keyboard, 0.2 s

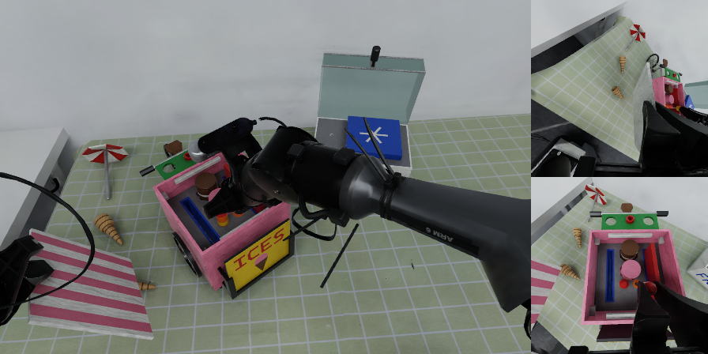R -64 440 351, -35 81 47, 80 1 59, 19. L -296 381 188, 3 72 69, 68 -53 51, 5. Camera 606, -3 75 66, 100 5 0

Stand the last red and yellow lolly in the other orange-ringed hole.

R> f1 x4 L> x5
